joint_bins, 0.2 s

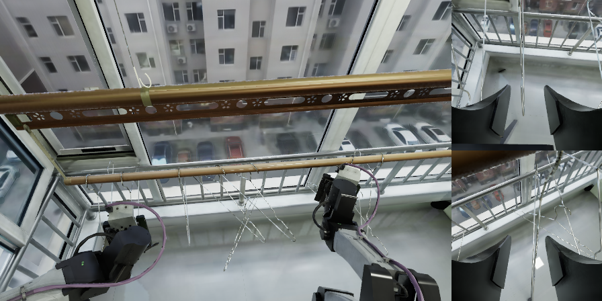R joints -12 67 24 26 16 4, 337 -425 139, 84 -45 -30, -47 -88 2, 53. L joints -54 50 27 -21 -55 -38, 229 209 140, 91 14 -40, 15 -99 -1, 53. Camera -112 -49 810, 70 -3 -71, -4 -100 -1

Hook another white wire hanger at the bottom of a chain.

126 144 128 139 127 128 158 135 130 124 138 131 133 157
